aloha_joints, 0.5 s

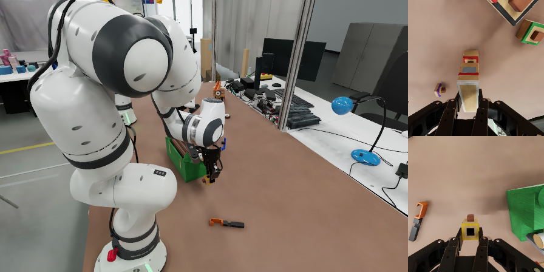R joints 63 -16 -36 -163 -18 148 -135, 310 -347 103, 0 0 -100, 3 100 0, 32. L joints -27 17 -15 -126 8 111 0, 314 281 90, -35 36 -86, -72 -70 0, 32. Camera 53 -936 716, 30 79 -53, 93 -36 0
[-0.466, 0.292, -0.254, -2.202, 0.136, 1.942, -0.004, 0.36, 1.091, -0.283, -0.635, -2.836, -0.306, 2.589, -2.364, 0.36]

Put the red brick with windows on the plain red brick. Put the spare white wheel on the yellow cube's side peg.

[-0.468, 0.296, -0.250, -2.209, 0.138, 1.959, -0.005, 0.00, 1.091, -0.283, -0.635, -2.836, -0.306, 2.589, -2.364, 0.00]
